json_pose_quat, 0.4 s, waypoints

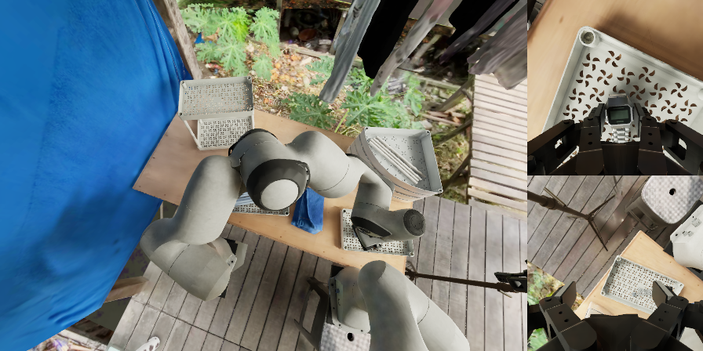R 143 -526 362, 0 -1 -100, -51 86 -1, 85. L 207 -289 31, -1 0 -100, 84 54 -1, 32. Camera 60 87 922, 33 7 -94, 21 -98 0
{"right": {"position": [0.143, -0.526, 0.362], "rotation": [0.001, -0.263, 0.965, -0.003], "gripper": 0.085}, "left": {"position": [0.207, -0.289, 0.031], "rotation": [0.006, -0.481, -0.877, 0.002], "gripper": 0.032}}

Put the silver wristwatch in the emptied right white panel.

{"right": {"position": [0.143, -0.525, 0.362]}, "left": {"position": [0.211, -0.302, 0.028], "rotation": [0.001, -0.489, -0.873, 0.002], "gripper": 0.000}}
